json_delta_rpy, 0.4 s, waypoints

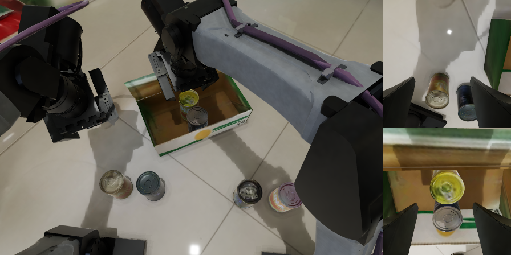R 369 59 129, 40 17 -90, 45 -89 3, 72. L 245 244 160, 35 22 -91, 49 -87 -2, 72. Camera 50 4 577, 44 7 -90, 8 -100 -4

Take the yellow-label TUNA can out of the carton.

{"right": {"position": {"x": 1.7, "y": 1.3, "z": -6.3}, "rotation": {"roll": 0.7, "pitch": 1.3, "yaw": 1.2}}, "left": {"position": {"x": 3.5, "y": 0.5, "z": 6.6}, "rotation": {"roll": -0.6, "pitch": -1.0, "yaw": -0.9}, "grip": 0.82}}
